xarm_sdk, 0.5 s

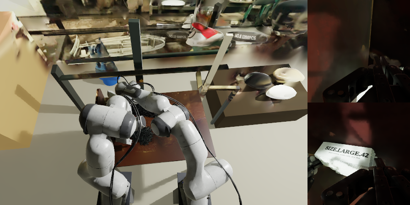R 465 377 66, -50 70 -50, 86 44 -24, 2. L 321 358 40, -8 83 -56, -10 55 83, 7. Camera -111 11 1247, 51 0 -86, 1 -100 1
right.set_servo_cartesian([464.6, 376.7, 65.7, -154.7, -56.2, 95.7])
right.set_gripper_position(18)
left.set_servo_cartesian([321.2, 357.9, 40.1, 123.8, 2.4, -173.2])
left.set_gripper_position(64)

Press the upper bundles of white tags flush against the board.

right.set_servo_cartesian([487.8, 378.4, 65.3, -154.6, -56.1, 95.6])
right.set_gripper_position(15)
left.set_servo_cartesian([309.5, 357.2, 39.4, 124.1, 2.5, -173.0])
left.set_gripper_position(66)
